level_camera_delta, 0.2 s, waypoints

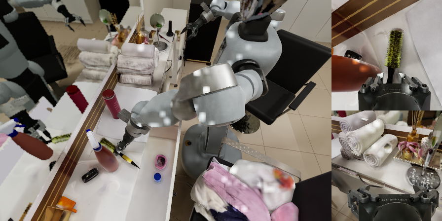R 123 644 1131, -76 61 -21, -25 2 97, 102. L -230 764 306, -50 85 -18, 37 40 84, 36. Camera 1111, 0 81 59, 100 0 0

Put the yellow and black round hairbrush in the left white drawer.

L500500500500500500499
